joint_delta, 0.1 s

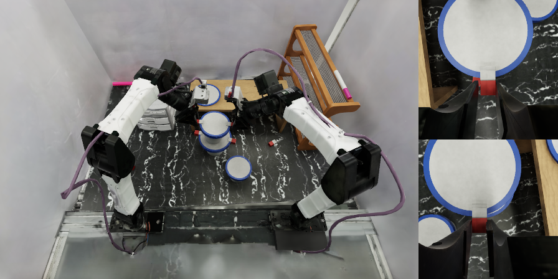R joints 25 92 82 -47 -40 -43, 311 -69 218, 13 76 -64, 98 -18 -1, 18. L joints -22 108 108 -75 46 67, 323 71 227, -11 -72 -69, -99 11 4, 18. Camera -122 11 846, 51 2 -86, 0 -100 -2

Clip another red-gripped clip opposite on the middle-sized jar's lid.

R497498521495463490482 L495497519509505497483
